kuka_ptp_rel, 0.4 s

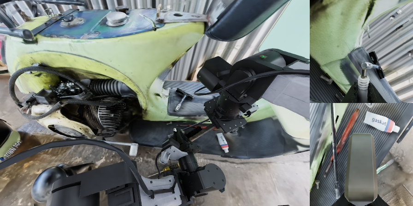R joints 30 94 87 -80 13 96, 280 -191 172, 14 -17 -97, -92 -39 -7, 11. L joints -75 130 67 46 -87 -68, 278 -67 105, 98 20 -3, 15 -62 77, 11. Camera 70 16 553, 61 1 -79, 1 -100 0

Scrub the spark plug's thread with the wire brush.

R: PTP_REL {A1 0.04, A2 -0.33, A3 -0.39, A4 0.82, A5 0.20, A6 -0.52}
R: GRIP(0.0)
L: PTP_REL {A1 1.80, A2 -0.82, A3 -0.15, A4 -1.93, A5 2.09, A6 -1.56}
L: GRIP(0.0)
